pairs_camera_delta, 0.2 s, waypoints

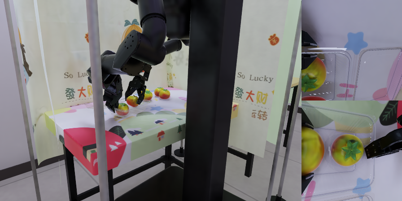R -101 10 1234, -28 95 -11, -80 -17 58, 74. L -187 44 1128, -4 69 73, 56 -59 59, 12. Camera 404, 0 -96 -28

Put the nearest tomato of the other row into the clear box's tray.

R: position x=+1 y=+6 z=+0 rotation rx=-0.2 ry=+0.0 rz=-0.1 grip=-6 | L: position x=+0 y=+0 z=+0 rotation rx=+0.0 ry=+0.1 rz=+0.0 grip=-7
